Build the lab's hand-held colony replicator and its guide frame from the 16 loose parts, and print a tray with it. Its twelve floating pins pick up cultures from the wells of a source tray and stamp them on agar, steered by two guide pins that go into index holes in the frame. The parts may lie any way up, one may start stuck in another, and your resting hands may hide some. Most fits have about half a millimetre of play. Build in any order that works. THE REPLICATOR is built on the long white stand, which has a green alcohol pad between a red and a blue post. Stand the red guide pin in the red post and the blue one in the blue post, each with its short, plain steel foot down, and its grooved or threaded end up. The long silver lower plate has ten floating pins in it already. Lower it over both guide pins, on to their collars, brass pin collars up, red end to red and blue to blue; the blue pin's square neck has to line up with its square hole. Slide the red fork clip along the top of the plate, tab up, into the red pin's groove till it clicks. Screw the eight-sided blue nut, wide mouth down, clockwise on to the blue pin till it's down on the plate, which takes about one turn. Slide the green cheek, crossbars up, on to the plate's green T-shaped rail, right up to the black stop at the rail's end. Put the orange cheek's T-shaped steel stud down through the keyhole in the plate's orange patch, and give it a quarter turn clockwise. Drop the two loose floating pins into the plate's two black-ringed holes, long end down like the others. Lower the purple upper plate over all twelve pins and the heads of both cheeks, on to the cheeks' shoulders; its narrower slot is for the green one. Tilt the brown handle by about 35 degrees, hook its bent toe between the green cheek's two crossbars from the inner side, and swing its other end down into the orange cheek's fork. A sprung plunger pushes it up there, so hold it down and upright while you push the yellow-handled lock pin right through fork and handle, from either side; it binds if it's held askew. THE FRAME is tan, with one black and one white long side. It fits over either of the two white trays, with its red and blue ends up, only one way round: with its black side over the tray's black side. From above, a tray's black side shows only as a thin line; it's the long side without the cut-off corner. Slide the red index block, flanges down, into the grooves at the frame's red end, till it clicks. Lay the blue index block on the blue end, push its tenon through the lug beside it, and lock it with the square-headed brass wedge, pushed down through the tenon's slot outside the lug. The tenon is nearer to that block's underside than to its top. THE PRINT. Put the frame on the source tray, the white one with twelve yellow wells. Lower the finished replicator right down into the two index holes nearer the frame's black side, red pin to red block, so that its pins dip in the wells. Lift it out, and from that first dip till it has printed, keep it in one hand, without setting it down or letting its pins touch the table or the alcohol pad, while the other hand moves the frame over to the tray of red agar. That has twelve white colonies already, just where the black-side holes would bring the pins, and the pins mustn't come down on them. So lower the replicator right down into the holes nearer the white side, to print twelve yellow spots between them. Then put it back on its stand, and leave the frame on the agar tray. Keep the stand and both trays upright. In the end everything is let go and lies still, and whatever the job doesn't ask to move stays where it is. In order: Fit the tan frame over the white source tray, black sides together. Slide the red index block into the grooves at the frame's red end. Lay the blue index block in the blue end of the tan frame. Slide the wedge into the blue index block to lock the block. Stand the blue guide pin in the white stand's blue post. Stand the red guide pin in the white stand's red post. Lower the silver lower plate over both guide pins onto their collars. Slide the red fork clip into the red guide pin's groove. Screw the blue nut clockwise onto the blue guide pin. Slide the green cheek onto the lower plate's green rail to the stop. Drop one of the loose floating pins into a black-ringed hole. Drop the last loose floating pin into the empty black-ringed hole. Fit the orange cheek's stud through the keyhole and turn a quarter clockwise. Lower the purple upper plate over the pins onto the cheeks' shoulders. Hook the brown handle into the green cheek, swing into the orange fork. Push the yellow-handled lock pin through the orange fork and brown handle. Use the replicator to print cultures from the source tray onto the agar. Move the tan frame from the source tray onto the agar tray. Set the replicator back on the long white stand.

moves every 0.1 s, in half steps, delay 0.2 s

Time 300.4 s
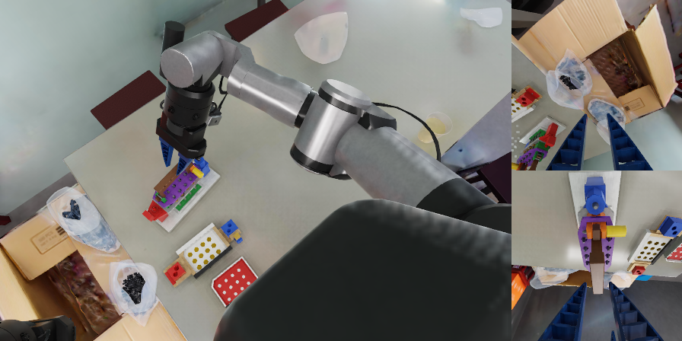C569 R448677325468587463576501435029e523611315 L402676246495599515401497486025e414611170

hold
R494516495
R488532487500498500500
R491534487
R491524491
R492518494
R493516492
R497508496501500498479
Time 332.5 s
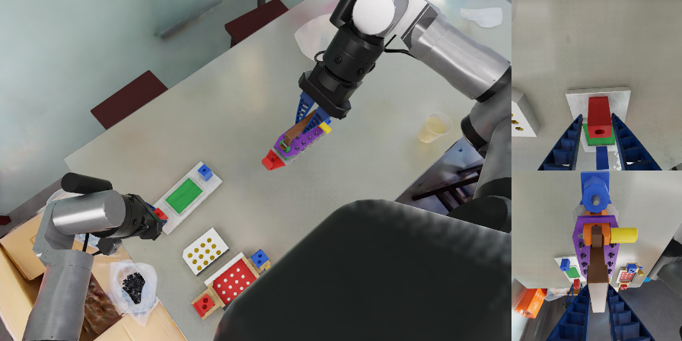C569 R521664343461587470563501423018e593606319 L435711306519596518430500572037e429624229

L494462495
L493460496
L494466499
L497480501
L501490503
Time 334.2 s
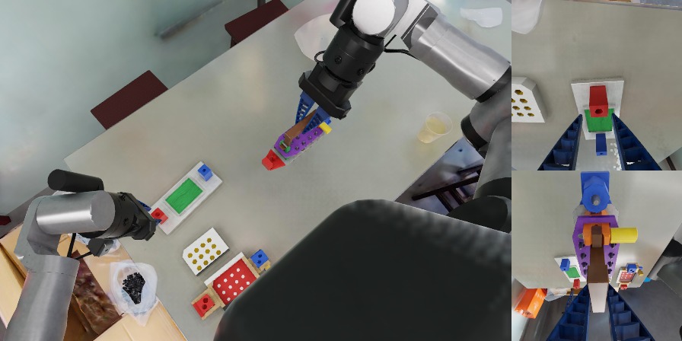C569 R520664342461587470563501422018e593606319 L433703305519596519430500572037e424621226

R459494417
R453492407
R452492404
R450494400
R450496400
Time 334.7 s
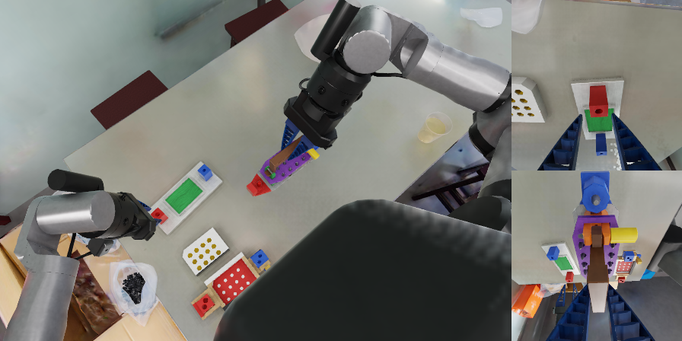C569 R511662324461587471562501421018e595608317 L433703305519596519430500572037e424621226

R447496401501498503490
R444496402
R443498400
R443500400
R446504399
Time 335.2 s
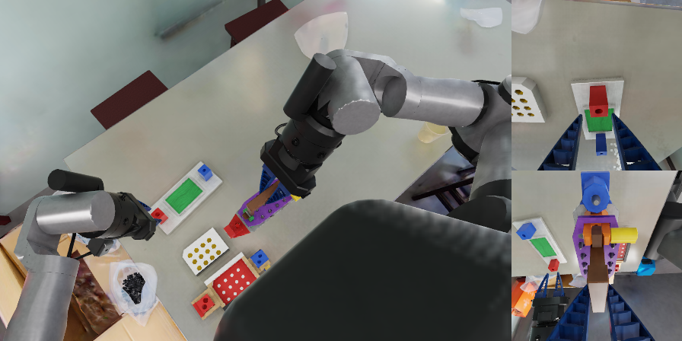C569 R497662298461588471560500420018e587614318 L433703305519596519430500572037e424621226

R446506399
R449516402499498502490
R451524406
R463540423
R472550441
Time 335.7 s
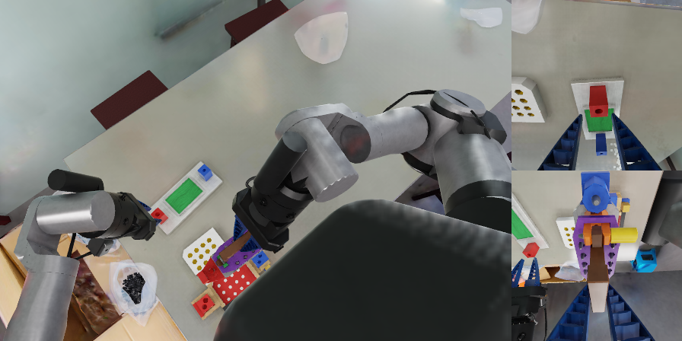C569 R485666277461588472560501420018e573624318 L433703305519596519430500572037e424621226

R483554462
R489552472
R493542483
R495532484
R495516488
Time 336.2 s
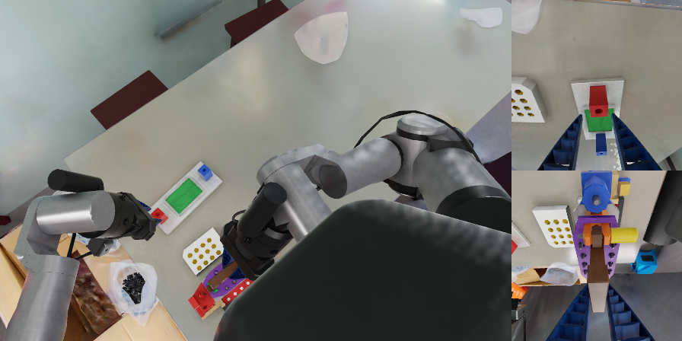C569 R480678268461588471561501421018e566633313 L433703305519596519430500572037e424621226

R496504491
R496498496
R496498496
R496498496
R496498496
R496498496
hold
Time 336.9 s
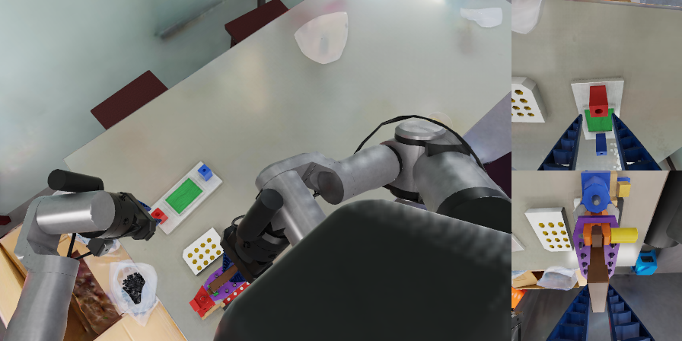C569 R480681266462588471561500421018e567634311 L433703305519596519430500572037e424621226

hold
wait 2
R500504500
R502508501
R503510499
R503508499
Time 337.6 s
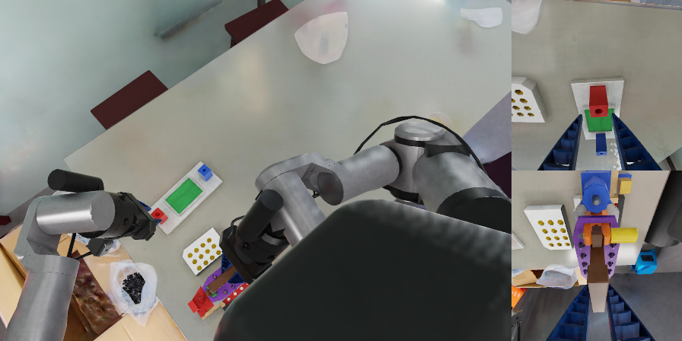C569 R479682266461587471561501421018e567635311 L433703305519596519430500572037e424621226

R502508501
R502508501
R502508501
R502506501
R499506502
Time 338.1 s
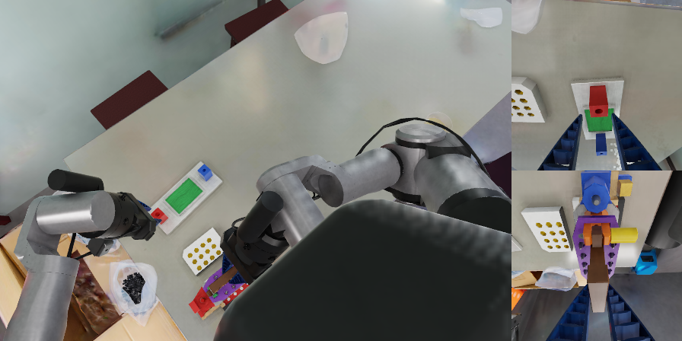C569 R480683266461587471561501421018e567635310 L433703305519596519430500572037e424621226

R500508500
R500510500
R500512500
R500510500
R501510498
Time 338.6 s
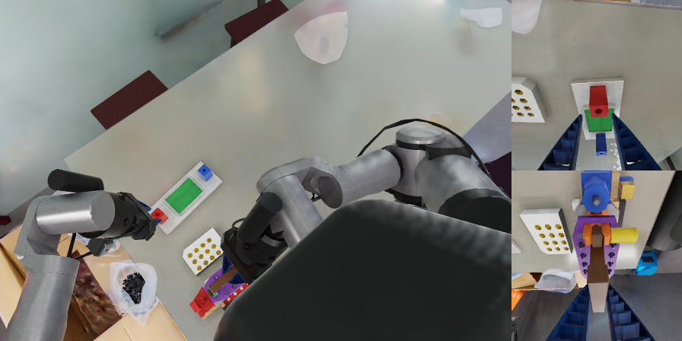C569 R479685266461587471561501421018e568636309 L433703305519596519430500572037e424621226

R500512500
R500508500
R500508500
R500512500
R500510500
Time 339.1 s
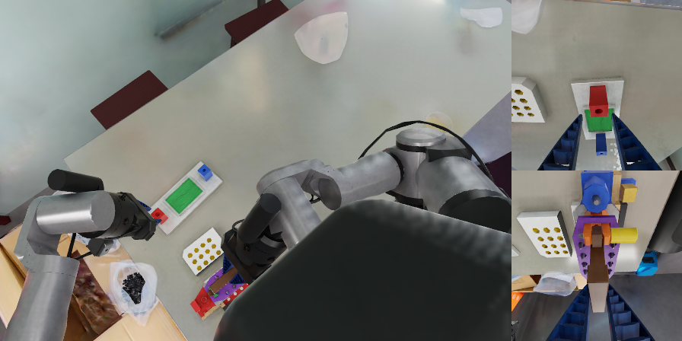C569 R479688266461587471561501421018e568636309 L433703305519596519430500572037e424621226

R503506499
R504504500
R504504500
R504504500
R504504500
R504504500
R504504500
R504504500
R504502502
R502502501
R502496501
R500488500500500500490
R498476499
